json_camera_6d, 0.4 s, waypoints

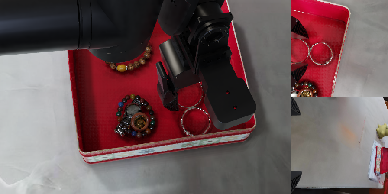R 451 -44 588, -28 -54 79, 93 -35 9, 94. L 71 0 736, 4 44 90, -94 32 -11, 49. Camera 718, 0 -32 -95
{"right": {"position": [0.451, -0.044, 0.588], "rotation": [-0.225, -0.764, -0.605, 0.933, -0.347, 0.091], "gripper": 0.094}, "left": {"position": [0.071, 0.000, 0.736], "rotation": [0.336, 0.838, -0.430, -0.941, 0.321, -0.111], "gripper": 0.049}}

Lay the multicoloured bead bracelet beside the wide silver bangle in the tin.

{"right": {"position": [0.451, -0.044, 0.588], "rotation": [-0.225, -0.764, -0.605, 0.933, -0.347, 0.091], "gripper": 0.094}, "left": {"position": [0.070, 0.001, 0.740], "rotation": [0.337, 0.838, -0.429, -0.940, 0.322, -0.110], "gripper": 0.064}}
